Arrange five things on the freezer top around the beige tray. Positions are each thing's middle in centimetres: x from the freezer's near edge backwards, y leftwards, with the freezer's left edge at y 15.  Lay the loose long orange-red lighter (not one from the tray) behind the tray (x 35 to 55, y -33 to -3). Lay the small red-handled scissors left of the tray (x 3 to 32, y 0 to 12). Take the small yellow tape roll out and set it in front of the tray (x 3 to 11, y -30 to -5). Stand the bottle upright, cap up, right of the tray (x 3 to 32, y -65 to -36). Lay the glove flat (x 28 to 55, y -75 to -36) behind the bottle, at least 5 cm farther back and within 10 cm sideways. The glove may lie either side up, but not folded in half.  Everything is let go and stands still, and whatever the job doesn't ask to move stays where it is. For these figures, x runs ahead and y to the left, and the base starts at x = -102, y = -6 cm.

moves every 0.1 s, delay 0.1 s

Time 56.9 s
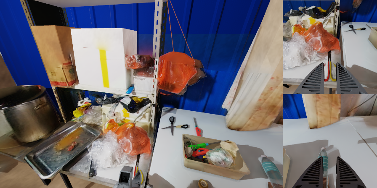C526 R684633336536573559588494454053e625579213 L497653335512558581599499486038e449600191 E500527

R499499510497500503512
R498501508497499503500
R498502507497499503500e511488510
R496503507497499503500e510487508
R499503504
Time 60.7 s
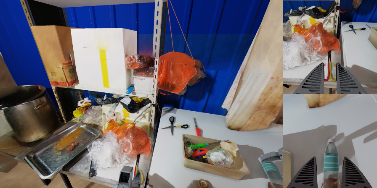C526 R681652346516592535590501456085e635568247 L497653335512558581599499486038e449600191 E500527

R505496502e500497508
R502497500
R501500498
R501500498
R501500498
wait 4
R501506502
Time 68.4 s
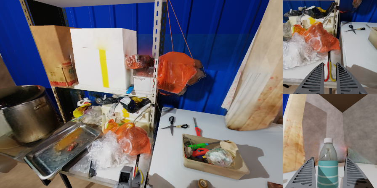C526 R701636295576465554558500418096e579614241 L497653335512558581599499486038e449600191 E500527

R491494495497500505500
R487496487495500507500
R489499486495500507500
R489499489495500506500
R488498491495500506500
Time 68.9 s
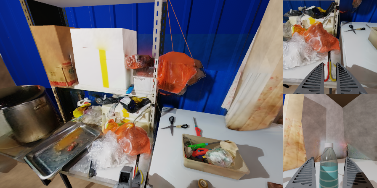C526 R697632293579475556558500418096e566612221 L497653335512558581599499486038e449600191 E500527

R488497490495500507500
R489498491495500506500
R485494489493500509500e484472448
R480491488491500512500e484459434
R478485489489500514500
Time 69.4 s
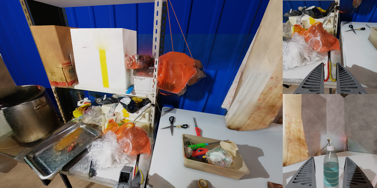C526 R690628290581492558558501419096e558601201 L497653335512558581599499486038e449600191 E500527

R478485495488500516500
R477485502489500516500e508451447
R477485507488500516500e523454452
R476483512487498515500
R476481513488498515500
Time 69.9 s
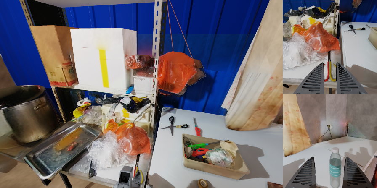C526 R679620291579525555557501418096e562582178 L497653335512558581599499486038e449600191 E500527

R475482512489498515500
R474482514489498515500e550495495
R483489510493498508500e537498499
R491495508497498501500
hold
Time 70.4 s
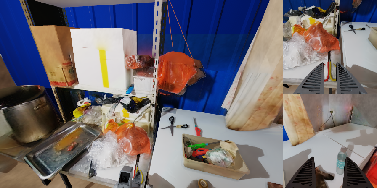C526 R671614295573546551558500418096e576578174 L497653335512558581599499486038e449600191 E500527

hold
hold
hold
hold
hold
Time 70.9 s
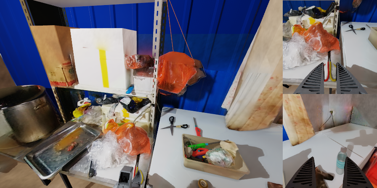C526 R671614295573546551558500418096e575580176 L497653335512558581599499486038e449600191 E500527

hold
R502512502499499502500e501506504
R504545508498499504500e499523516
R499583519496497507500e494540530
R486605532494495509500e492548542
R476600539494493509500e493544543
R478567532496494507500e496529532
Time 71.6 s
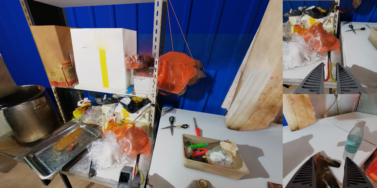C526 R665654306562559551563499423096e573592186 L497653335512558581599499486038e449600191 E500527

R491527516498497503500e498513516
R499504505
hold
hold
hold
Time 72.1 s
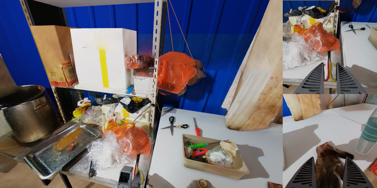C526 R662660310559562551565500424096e572598193 L497653335512558581599499486038e449600191 E500527

hold
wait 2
R503504504500497500500
R505508508500495500500
R508505506500495499500
R508505505501497499500
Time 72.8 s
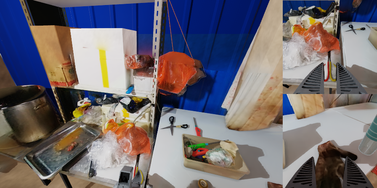C526 R662663312556562555570500429096e574598193 L497653335512558581599499486038e449600191 E500527

R507509503500498499500
R505509501
R501506503
R500503502
R504501506
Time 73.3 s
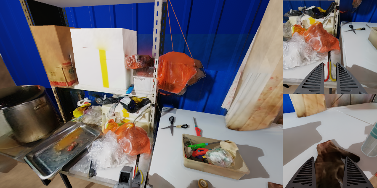C526 R664667313555562555571499430096e577599194 L497653335512558581599499486038e449600191 E500527

R508500510
R510499513
R511499512
R511499512
R509499510
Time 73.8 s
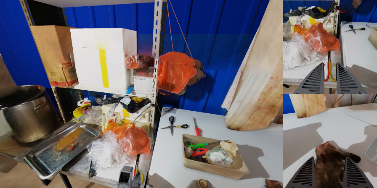C526 R667667319555562556572499430097e580601198 L497653335512558581599499486038e449600191 E500527

R509499510501500500500
R510499511
R511499512
R511499512
R510499512
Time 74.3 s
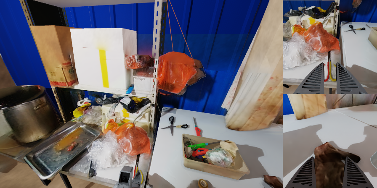C526 R672667324555561556572499430097e583604204 L497653335512558581599499486038e449600191 E500527

R508499511
R509499511
R510499511
R511499512
R510499512500499501500
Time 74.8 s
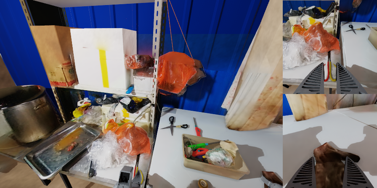C526 R676667330555561556572499430097e587606210 L497653335512558581599499486038e449600191 E500527

R510499512
R509499511
R508499511
R509499512
R510499513
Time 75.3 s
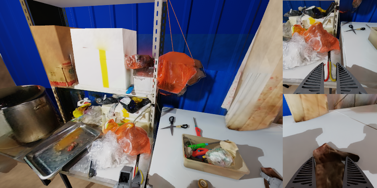C526 R680667335555562556572499431097e591607216 L497653335512558581599499486038e449600191 E500527

R509499513
R509499513
R507499511501500500500
R507500511
R507500513
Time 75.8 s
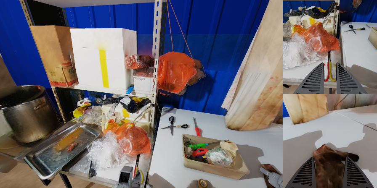C526 R684667340555561557572499431097e594608222 L497653335512558581599499486038e449600191 E500527

R508500514
R508500514
R508500514
R507500512
R507500511501500500500
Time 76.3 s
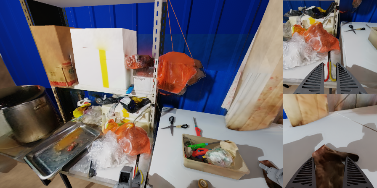C526 R688667347555561557572500431097e597608228 L497653335512558581599499486038e449600191 E500527

R507500512
R508500513
R508500514
R508500514501499499500
R507500512
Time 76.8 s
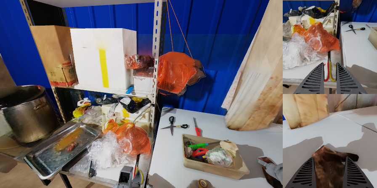C526 R692667352555560558572500431097e599608234 L497653335512558581599499486038e449600191 E500527

R507500511
R508500512
R509500514
R509500514
R508500514
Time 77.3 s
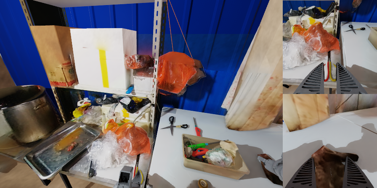C526 R697667358555560558572499431098e602607240 L497653335512558581599499486038e449600191 E500527

R506500511
R506500512
R508500513
R508500513501500499500
R508500513
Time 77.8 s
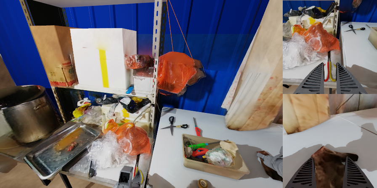C526 R700667363556559558572499431098e604606247 L497653335512558581599499486038e449600191 E500527

R508500514
R507499512
R500479504
R495460497501501500500
R485457482500504500500
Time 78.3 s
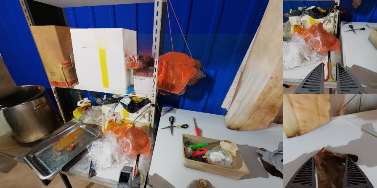C526 R702659367557558558572500431098e604606249 L497653335512558581599499486038e449600191 E500527

R473468472499506501500
R466474467499507502500
R466475467499507502500
R467474467499507502500
R467473468500507502500
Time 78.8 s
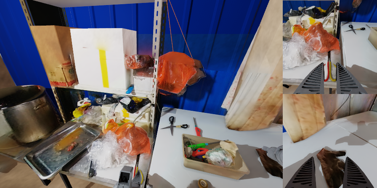C526 R688643352562560550563499422098e595610244 L497653335512558581599499486038e449600191 E500527

R467473468500507501500
R467472469500507501500
R480483482500504501500e474507515
R492494496
hold
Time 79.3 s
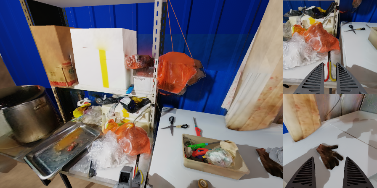C526 R676634341565562544557499418098e584614245 L497653335512558581599499486038e449600191 E500527

R502499498
R502499498
R502499498
R502499498
R502499499
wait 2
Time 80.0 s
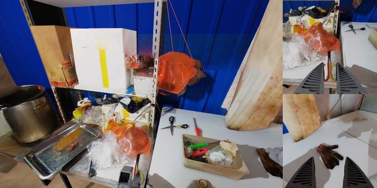C526 R677633340565562544557499418098e583614246 L497653335512558581599499486038e450602194 E500527

hold
L500506505e500505507
L501522517497499501500e505516524
L502538532493498502500e511528547
L503544544491498502500e515533564
L505538551491499502500e515529571
L507526547493499501500e514521565
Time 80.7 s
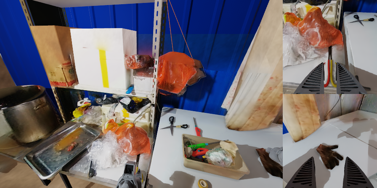C526 R677633340565562544556499417098e583614246 L497672349509568573599500488038e453610210 E500527

L506511533496500501500e510511545
L503502516e505504521
L501500505
hold
hold
